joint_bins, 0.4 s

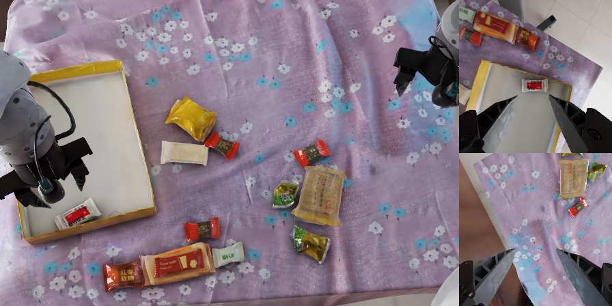R joints 54 -63 -121 -105 6 -32 4, 294 -444 157, 0 0 -100, 71 71 0, 66. L joints -23 -78 64 -79 -14 -40 -40, 422 146 104, -17 4 -99, -11 99 6, 52. Camera 100 2 825, 34 -17 -93, -44 -90 0

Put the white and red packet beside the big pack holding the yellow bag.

128 128 128 128 128 128 128 202 130 128 128 132 131 124 129 163
